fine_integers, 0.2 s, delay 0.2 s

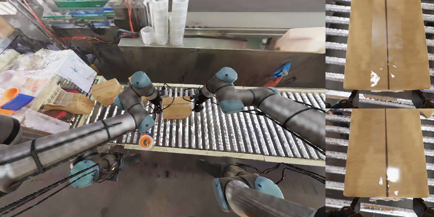R 449 -137 125, -2 26 -97, 99 10 1, 88. L 427 83 123, 2 -26 -97, -100 -10 0, 88. Camera 148 27 740, 39 6 -92, 8 -100 -4
44863,-13654,12518,-19659,-21819,-2682,8760,42651,8347,12292,21885,-19812,2858,8759

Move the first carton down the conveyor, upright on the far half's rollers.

44646,-12723,13184,-19634,-21784,-2718,8760,42788,7221,13326,21716,-19821,2998,8760
